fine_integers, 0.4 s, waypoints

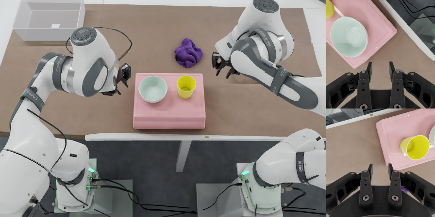R 306 -199 259, 1 13 -99, 25 96 12, 37. L 249 183 240, 13 -15 -98, -71 68 -20, 36. Camera -276 30 1121, 45 0 -89, 1 -100 1
30625,-19860,25911,-4010,-31040,-1989,3670,24870,18292,23979,-12035,28246,-2934,3630

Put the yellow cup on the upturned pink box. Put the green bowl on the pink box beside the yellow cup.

29908,-20944,25838,-3660,-31226,-2141,3571,25290,19099,23672,-11970,28111,-2621,3640
